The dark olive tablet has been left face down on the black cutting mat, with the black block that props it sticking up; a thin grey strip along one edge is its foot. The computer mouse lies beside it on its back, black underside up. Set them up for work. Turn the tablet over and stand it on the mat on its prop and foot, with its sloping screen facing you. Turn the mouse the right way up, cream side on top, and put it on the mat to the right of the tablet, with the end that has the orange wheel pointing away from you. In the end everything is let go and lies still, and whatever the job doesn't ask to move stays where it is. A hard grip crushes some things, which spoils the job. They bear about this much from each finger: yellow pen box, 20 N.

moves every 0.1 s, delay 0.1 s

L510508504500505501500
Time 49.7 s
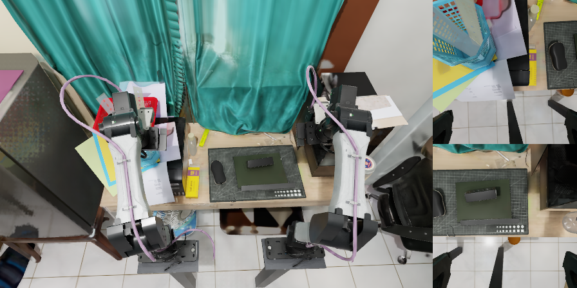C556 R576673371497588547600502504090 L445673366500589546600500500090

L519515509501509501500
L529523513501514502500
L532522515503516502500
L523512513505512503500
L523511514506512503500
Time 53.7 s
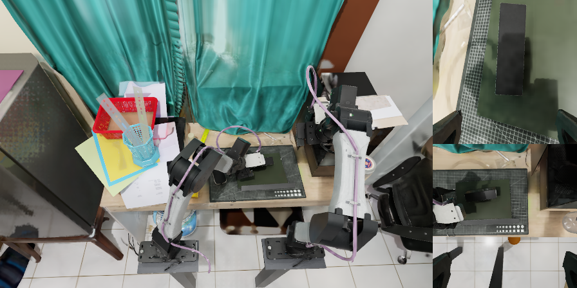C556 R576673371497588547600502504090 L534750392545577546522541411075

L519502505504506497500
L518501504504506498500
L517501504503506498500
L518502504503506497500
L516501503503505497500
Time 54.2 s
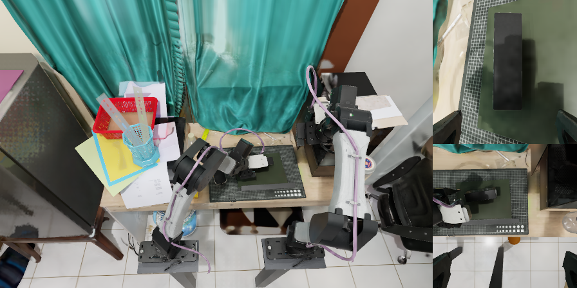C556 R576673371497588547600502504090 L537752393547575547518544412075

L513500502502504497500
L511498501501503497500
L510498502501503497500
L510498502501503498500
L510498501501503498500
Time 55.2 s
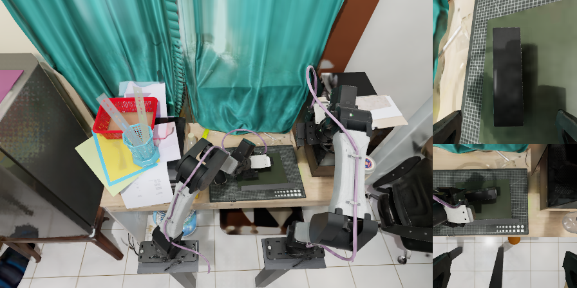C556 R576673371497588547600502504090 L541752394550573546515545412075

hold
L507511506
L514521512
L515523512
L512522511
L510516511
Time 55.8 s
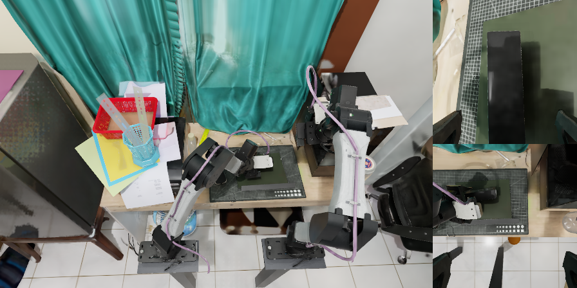C556 R576673371497588547600502504090 L545759397550574545514545412075

L511513513
L509511511
L504508506
L502507505
L502507505
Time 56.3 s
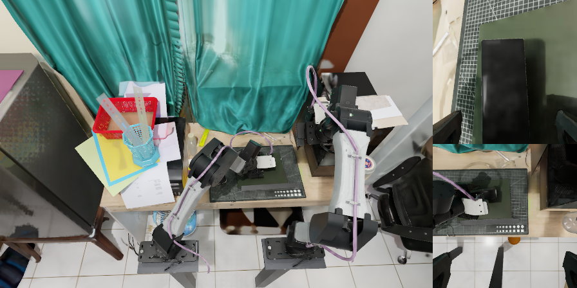C556 R576673371497588547600502504090 L549764400551573545513545412075

L502508506
L502509505
L501509504
L502508504
L501507503
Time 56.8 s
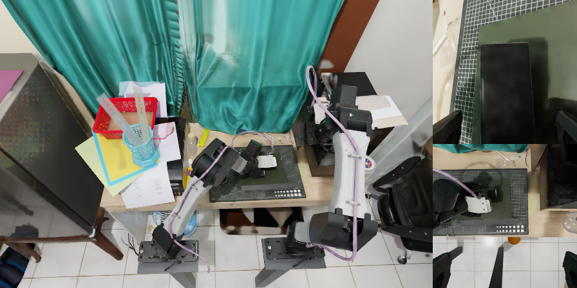C556 R576673371497588547600502504090 L551766402551573545514545412075

L499505502
L497503501
L497503501
L497502501
L497502501
L496503501
L497503500
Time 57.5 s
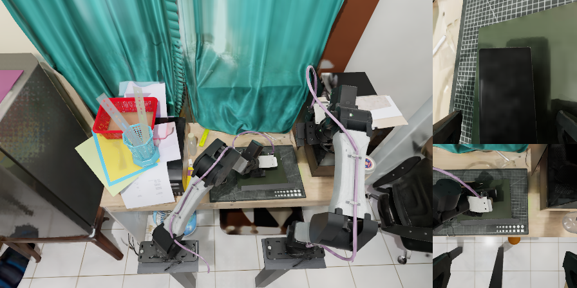C556 R576673371497588547600502504090 L552767403551573546514546412075

L497503500
L498502499
L498502499
L499501499
hold
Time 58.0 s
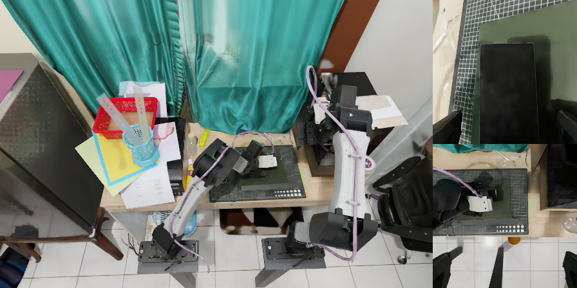C556 R576673371497588547600502504090 L552767403550573546515546412075

L499501499500500500460
L499500500500500499460
L500500500500500499460
L500500499500500499464
L500501499500500500466
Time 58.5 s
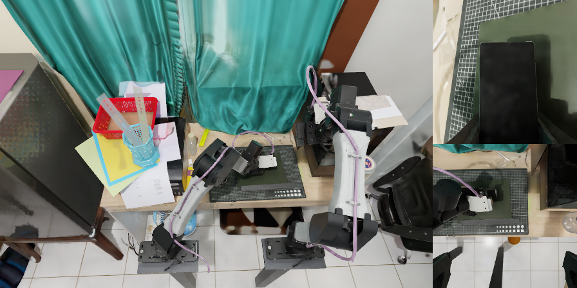C556 R576673371497588547600502504090 L551767403550573546515545412035

L500501499500500500466
L500500499500500500466
L500492499
L499483499
L499470499
L499458499501500501490
L498448498503500504490
L500440501506500506490
R498498502 L503435504511500507490
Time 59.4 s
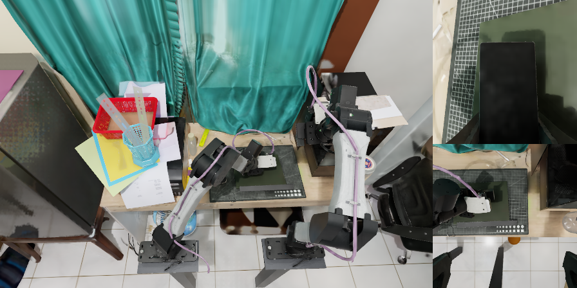C556 R576673371497588547600502504090 L549765400545578544514542410035

R495497504501501500500 L506430508514501507490
R491494507501502500500 L506427511518501507490
R489492510502503501500 L506425514520501508490
R488489513503505501494 L505425516521500510490
R487487514504506501494 L504425516522500511490
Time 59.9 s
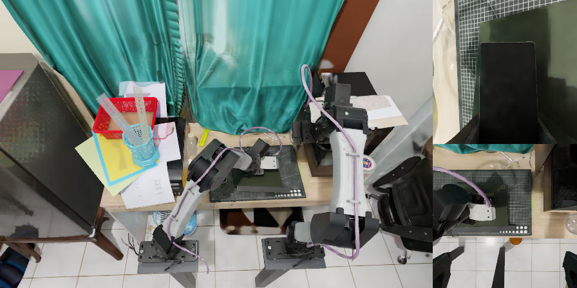C556 R572672373496588547600502505089 L547757396532583546504548412035

R485486516505507501493 L504425517522500512490
R491488513504507500500 L506429520520500507490
R491488515505508500500 L504428521521500508490
R489487517505508500500 L501428520522500510490
R483486520506508501500 L500426519523500514490
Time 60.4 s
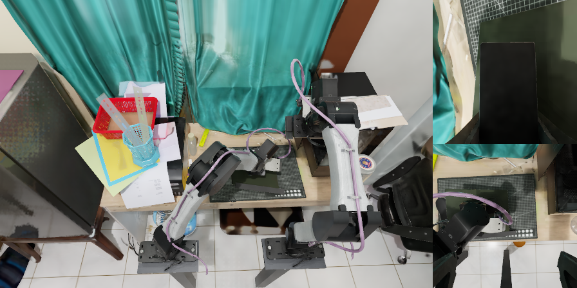C556 R566670376497588548600503501081 L545751395519582554492556417035

R481486522507509501494 L498425518524500517490
R481488521507511501494 L496425517524500519490
R481489521507512501494 L491427517524499520490
R481490522507512501500 L487428517524499522490
R481492522507513501495 L485430517523499524490
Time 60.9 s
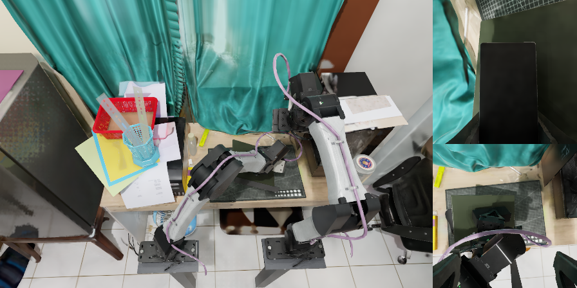C556 R556668381500586551600503495074 L546742394505576564475563427035

R480493521507513501500 L483431517523498526490
R479495520507513501495 L482434517522498527490
R479496520507514501500 L483437517522498526490
R479499519507514501495 L486441517521498526490
R479500519507514501500 L487446516520498526490
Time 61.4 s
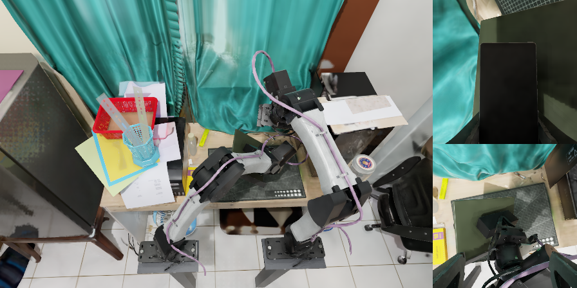C556 R546670386505585552599503485067 L542733396488566574453562437035

R480502517507514501495 L487450516519497527490
R480501517508514502500 L486455515518497528490
R480502516508513502495 L485457514517496528490
R480502516508513502500 L486456513517496527490
R487500514507510501500 L488456512516496521490
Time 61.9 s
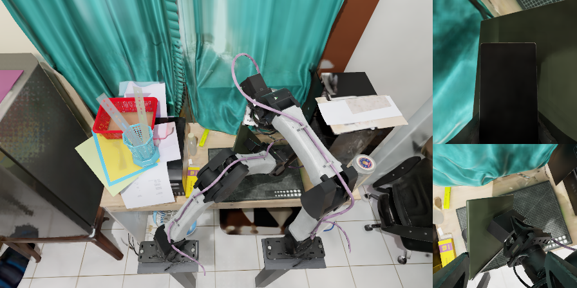C556 R536674390511584554597504475059 L540729399474553581435552444035

R489499513507510501500 L490455511515496520490
R491497512507509501500 L491455510515495518490
R490498511507508501500 L492456510515495518490
R491498510506506501500 L491457508514495516490
R494497510505506501493 L491458506513495515490
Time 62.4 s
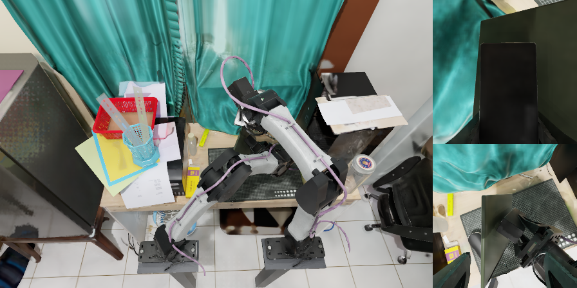C556 R531677392514582555594506468059 L539728401467545583427543447035

R494498510505506500493 L491458506513495514490
R493499509505506500500 L492458506514495514490
R492499509505505500500 L492458506514496514490
R493498509505505500500 L492458506513496514490
R496497508505504500500 L493458506513495511490
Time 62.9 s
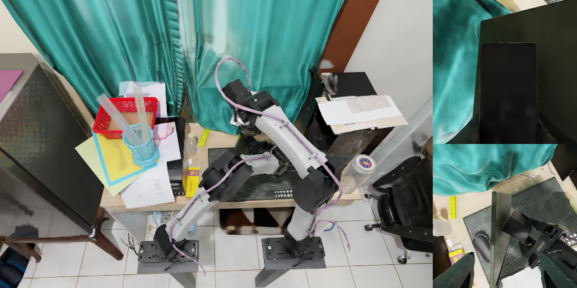C556 R528679392515582555593507464052 L538727401463540584423537448035

R498496508504504500500 L494460505513495509490
R499494507504503500500 L494461505513495508490
R500494507504503499500 L494460504513495508490
R500494506504502499500 L494460504513495507490
R500495506504502499500 L494462504512495506490
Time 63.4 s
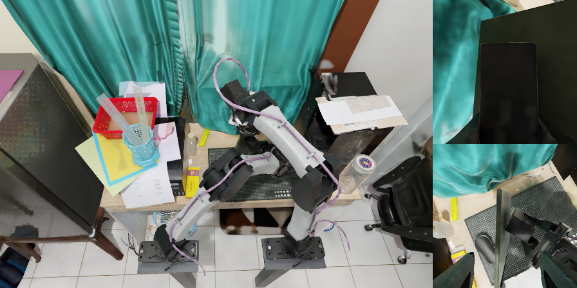C556 R528679393516581556592508462052 L538726402461537584422535449035

R500496505503501499500 L494468502510496506490
R499497504 L493475501508496505490
R499498503 L493480500507497504490
L495483500506498502490
L497486500504498500490
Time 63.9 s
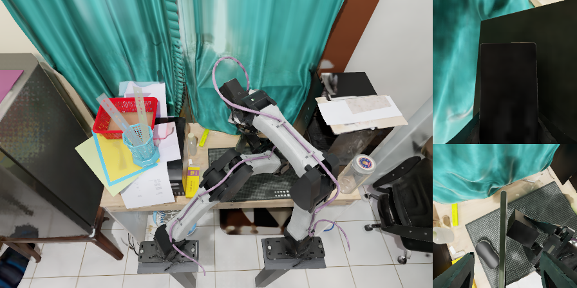C556 R527678395518580558592508461052 L537720403457529586421533449035

L498490500503499499490
L499492500
L500493500
L500496500
hold
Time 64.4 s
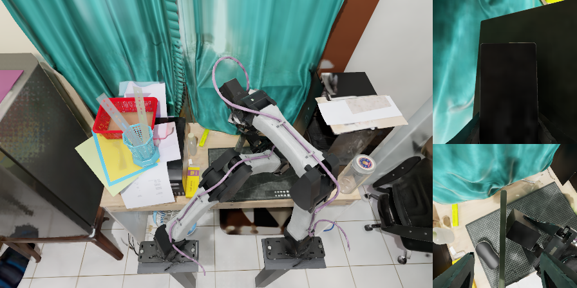C556 R527678395518579558592508461052 L536717403456526586421534449035

L500504500
L500505500
L500505500
L500505500
L500505499
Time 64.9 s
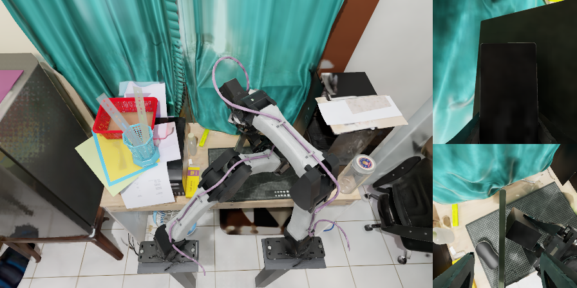C556 R527678395518579558592508461052 L536716403456526586421536450035

L500505499
L499505499
L500505499
L500504500
L501502500
L501502500
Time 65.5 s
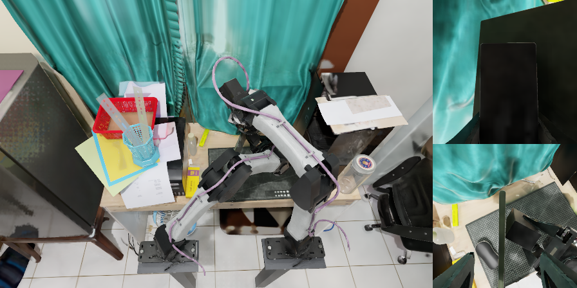C556 R527678395518579558592508461052 L536717403456526586421535449035

L501502500
L501502500
L501502500
L501502500
L501502500
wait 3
R501512509500500501493
R501522517500500501493
R501524517
R504527518
R504524517
R505523516
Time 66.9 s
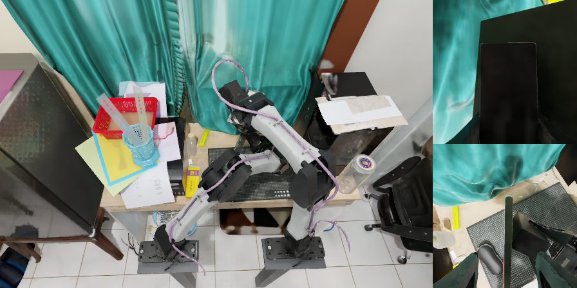C556 R527683399517579558592509461046 L536717403456526586421535449035

R504521514
R503516509
R503515508
R503514507
R505516507
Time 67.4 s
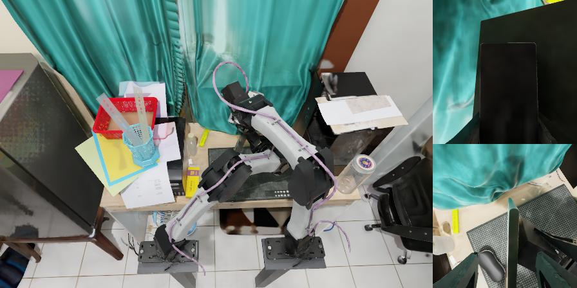C556 R528688403516579559592510462046 L536717403457526586421535449035

R505517506
R505517506
R505516506
R504513504
R504512502
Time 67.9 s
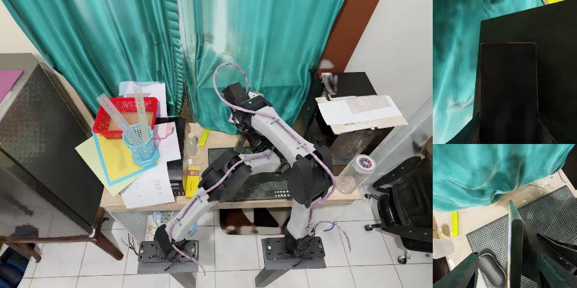C556 R528691406516579559592510462046 L536717403457526586421535449035

R504510501
R504510500
R505510500
R505510499
R504508499
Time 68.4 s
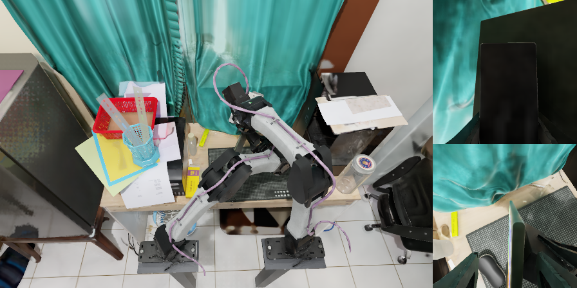C556 R529692406516579559592510462046 L536717403457526586421535449035

R502505500
hold
hold
hold
hold
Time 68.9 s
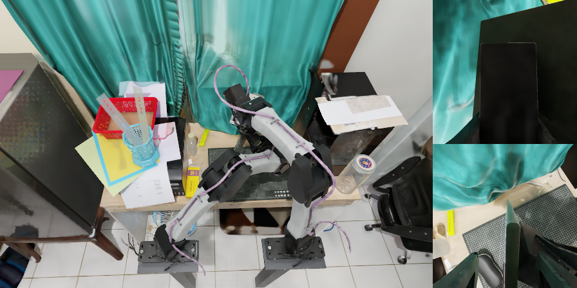C556 R529693406516580558592509462046 L536717403456526586421535449035

hold
R500500500500500500460
R500500500500500500460
R500500500500500500476
R499499500500499500492
R499499500500499500493
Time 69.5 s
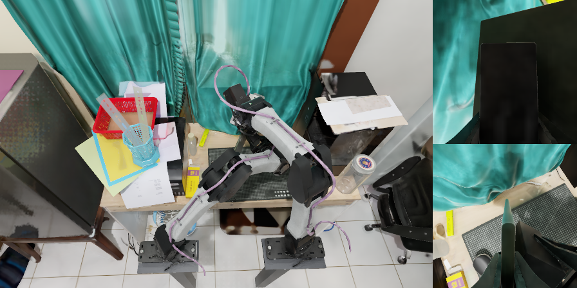C556 R530694406517580558592509461008 L536717403456526586421535449035

R499499500500499500493
L500499500500500500535
L500500500500500500535
R499498501 L500500500500500500529
R501491502503501500493 L499507499
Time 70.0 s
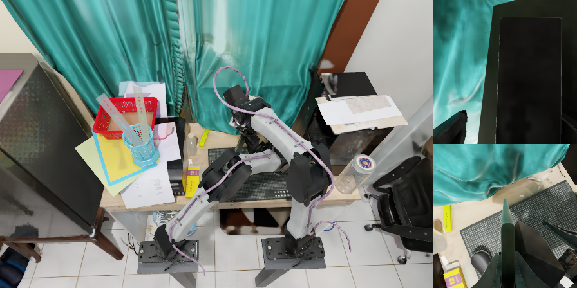C556 R529697405516582555593507463008 L536715403455524586422537450067

R501484504506502501493 L499510499496501500500
R501484504506502501493 L499510499496501499500
R501484504506502501493 L499510499496501500500
R501484504506502501493 L502508493497501500500
R502485504506502501493 L504506488497501500500
R501485504505502501493 L507502483
